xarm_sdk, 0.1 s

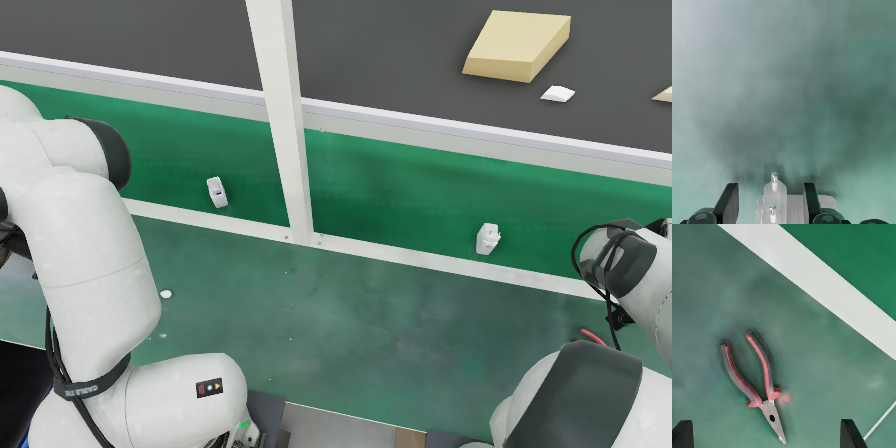R 330 -481 174, 0 -19 -98, 59 -79 16, 89. L 260 648 17, -4 -61 -79, 100 -5 -1, 44. Camera 5 15 950, 46 9 -89, 20 -98 0
right.set_servo_cartesian([330.2, -481.2, 173.7, 171.0, 6.6, 35.5])
right.set_gripper_position(845)
left.set_servo_cartesian([259.8, 648.3, 17.3, -179.0, 37.8, 87.8])
left.set_gripper_position(417)

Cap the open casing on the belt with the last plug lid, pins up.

right.set_servo_cartesian([330.3, -481.0, 173.9, 171.0, 6.5, 35.5])
right.set_gripper_position(844)
left.set_servo_cartesian([261.2, 647.7, 20.7, -179.7, 37.7, 87.6])
left.set_gripper_position(419)
